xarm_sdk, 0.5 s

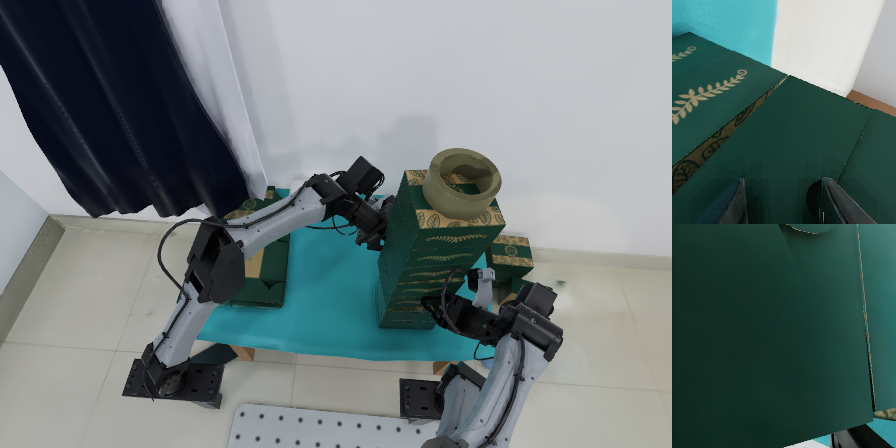R 156 -247 184, 53 64 -55, 11 -70 -71, 44. L 289 -183 188, -28 -80 -52, 10 -57 82, 34. Camera -131 -46 909, 54 2 -84, 7 -100 2
right.set_servo_cartesian([156.4, -247.4, 184.4, -128.1, -26.0, -20.5])
right.set_gripper_position(378)
left.set_servo_cartesian([289.1, -182.6, 188.3, 122.8, 14.2, -10.5])
left.set_gripper_position(296)

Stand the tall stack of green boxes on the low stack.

right.set_servo_cartesian([156.1, -248.7, 181.5, -126.4, -28.6, -24.3])
left.set_servo_cartesian([258.6, -202.2, 179.5, 120.0, 14.9, -19.9])
left.set_gripper_position(291)
